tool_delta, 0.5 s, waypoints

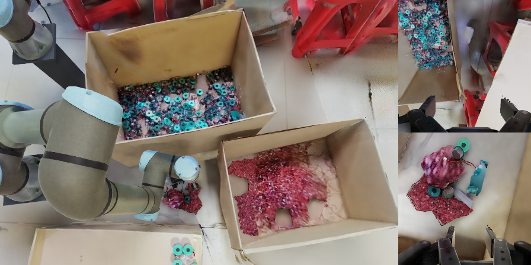R -34 1140 101, 2 100 1, -37 0 93, 45. L -280 479 695, 48 87 4, -9 0 100, 88. Camera 1304, 0 97 25, 100 0 0

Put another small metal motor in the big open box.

R553510607499502514499
